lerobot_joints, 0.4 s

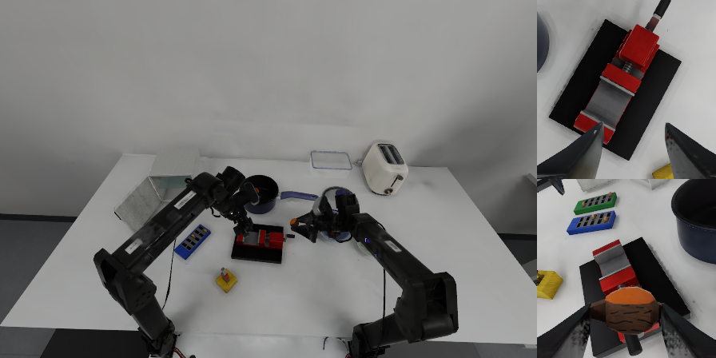R joints 10 86 62 -28 -54 -29, 331 -100 152, 19 87 -46, 88 -36 -30, 48. L joints -30 97 101 -73 16 31, 301 67 194, 12 -40 -91, -91 -42 6, 44. Camera -80 8 824, 68 -1 -73, 3 -100 3
{"right_j1.pos": 10.4, "right_j2.pos": 86.3, "right_j3.pos": 62.3, "right_j4.pos": -27.6, "right_j5.pos": -54.1, "right_j6.pos": -28.8, "right_grip.pos": 55, "left_j1.pos": -30.1, "left_j2.pos": 96.7, "left_j3.pos": 101.0, "left_j4.pos": -73.4, "left_j5.pos": 15.6, "left_j6.pos": 31.2, "left_grip.pos": 50}

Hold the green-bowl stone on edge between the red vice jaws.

{"right_j1.pos": 15.4, "right_j2.pos": 93.3, "right_j3.pos": 68.2, "right_j4.pos": -26.4, "right_j5.pos": -61.7, "right_j6.pos": -37.7, "right_grip.pos": 47, "left_j1.pos": -28.5, "left_j2.pos": 100.3, "left_j3.pos": 105.6, "left_j4.pos": -71.9, "left_j5.pos": 19.8, "left_j6.pos": 60.3, "left_grip.pos": 50}
